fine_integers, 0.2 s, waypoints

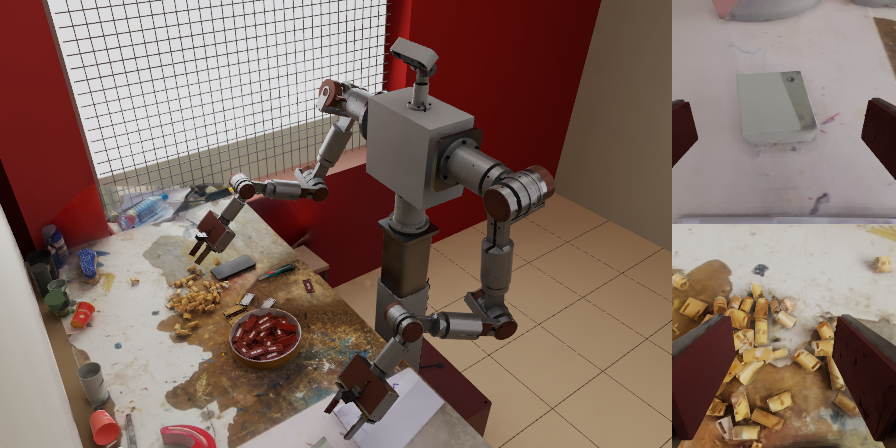R 613 -413 145, 73 0 -68, 2 -100 2, 47. L 544 417 130, 72 1 -69, 0 -100 -2, 84. Base. Camera 1003 1123 1316, -44 -70 -56, -84 54 0
61336,-41326,14493,28724,458,12420,4670,54403,41705,13030,-28728,133,-12304,8400,0,0,0

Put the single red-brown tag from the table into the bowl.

60065,-39908,13553,29048,1429,11721,4602,54415,41708,13032,-28722,129,-12314,8400,-4,-10,0
